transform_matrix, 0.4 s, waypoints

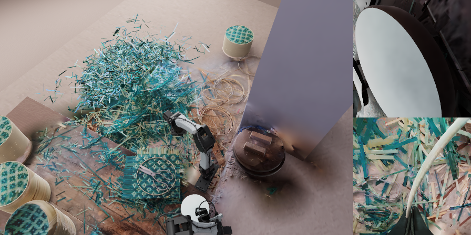R 274 -377 153, -9 -24 -97, -90 -40 18, 3. L -77 30 123, 56 -44 -70, -55 43 -71, 98. Camera -146 426 1751, 27 -47 -84, -87 -49 0
right matrix: 0.426 -0.900 -0.091 0.274 -0.886 -0.395 -0.242 -0.377 0.182 0.184 -0.966 0.153; gripper: 0.003
left matrix: -0.614 -0.552 0.564 -0.077 -0.789 0.434 -0.435 0.030 -0.004 -0.712 -0.702 0.123; gripper: 0.098

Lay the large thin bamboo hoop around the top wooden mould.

right matrix: 0.787 -0.616 0.031 0.306 -0.600 -0.776 -0.197 -0.229 0.145 0.137 -0.980 0.193; gripper: 0.000
left matrix: -0.580 -0.753 0.311 -0.126 -0.794 0.439 -0.420 0.042 0.180 -0.491 -0.852 0.237
